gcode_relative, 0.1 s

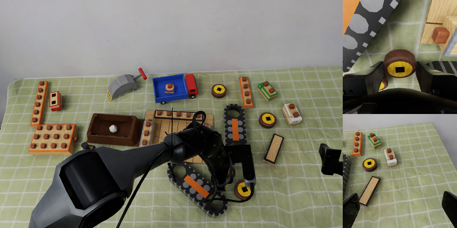R 234 -352 204, 77 -9 -64, -11 -99 0, 100. L 257 -119 21, -1 -35 -94, 100 -3 0, 51. Camera 13 -3 711, 54 5 -84, 1 -100 -5

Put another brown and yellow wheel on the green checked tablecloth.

T2 G91 G1 X0.0 Y0.0 Z0.0 A0.0 B0.0 C0.0 S65.9
